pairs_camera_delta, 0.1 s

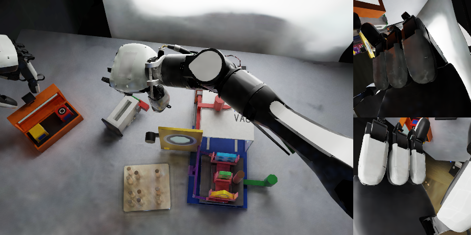R -75 -44 674, -24 72 65, 88 45 -18, 52, tips 46 109 70, 49 32 76, 28 75 5, 41 72 -10, 52 72 -28. L -350 -49 692, 50 78 37, 72 -62 31, 37, tips 35 -102 74, 36 -39 76, 22 -73 10, 36 -72 -4, 50 -71 -18. Camera 731, 0 -41 -91

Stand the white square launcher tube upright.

R: position x=-46 y=+11 z=+50 rotation rx=-3.3 ry=+0.3 rz=+4.0 grip=+7 thumb thumb_x=+0 thumb_y=+0 thumb_z=+0 index index_x=+0 index_y=+0 index_z=+0 | L: position x=+3 y=-10 z=-7 rotation rx=+1.6 ry=+0.7 rz=-0.3 grip=+6 thumb thumb_x=+0 thumb_y=+0 thumb_z=+0 index index_x=+0 index_y=-1 index_z=+0
